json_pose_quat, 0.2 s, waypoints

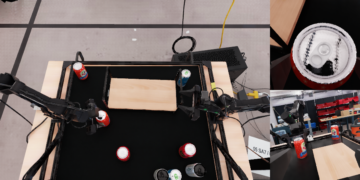R 29 -222 208, 22 97 9, 96 -20 -17, 80. L -35 189 87, 12 -68 -72, -99 -16 -1, 80. Camera -306 -10 1045, 42 2 -91, 1 -100 -1
{"right": {"position": [0.029, -0.222, 0.208], "rotation": [0.507, -0.562, -0.376, -0.534], "gripper": 0.080}, "left": {"position": [-0.035, 0.189, 0.087], "rotation": [0.238, 0.707, -0.602, 0.285], "gripper": 0.080}}

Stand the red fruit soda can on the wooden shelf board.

{"left": {"position": [-0.034, 0.188, 0.082], "rotation": [0.246, 0.706, -0.599, 0.288]}}
